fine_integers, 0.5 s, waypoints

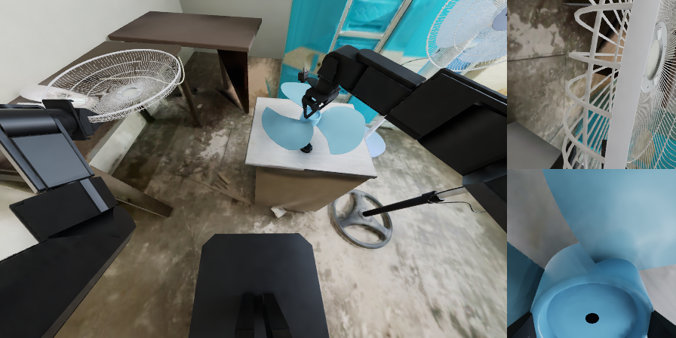R 673 -203 126, 8 2 -100, 62 -79 3, 64. L 585 511 170, 79 0 -61, 61 0 79, 15. Base. Camera 220 24 483, 50 -1 -87, -1 -100 0
67255,-20311,12611,29647,10271,1252,6389,58471,51147,16954,16714,16713,8235,1538,0,0,0

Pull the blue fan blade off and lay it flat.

68945,-22043,7536,29684,10351,-38,2322,58460,51163,16938,16721,16726,8236,0,0,0,0
